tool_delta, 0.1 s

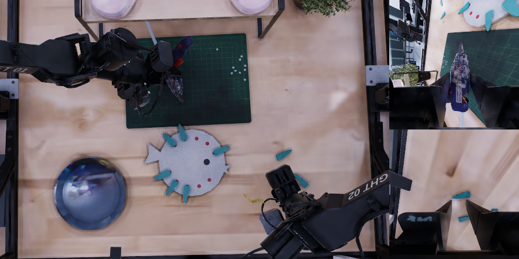R 209 814 -117, 0 100 0, -43 0 90, 25. L -55 769 162, 76 66 -3, -63 72 -29, 33. Camera 844, 0 100 6, 100 0 0

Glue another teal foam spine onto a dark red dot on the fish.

R468473506501500499501 L500500500500500500467
